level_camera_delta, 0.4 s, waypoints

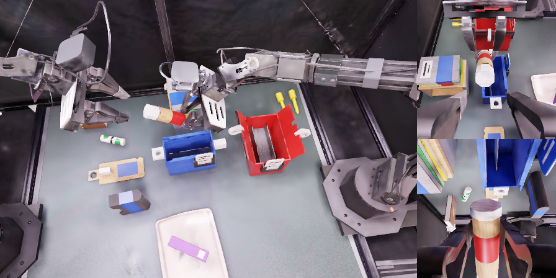R -60 540 315, -69 71 -11, 15 -1 -99, 29. L -173 454 296, 72 69 9, 14 -2 -99, 44. Camera 732, 0 90 44, 100 0 0

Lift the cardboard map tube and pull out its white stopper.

R494493495500501503489 L508494498502501498499
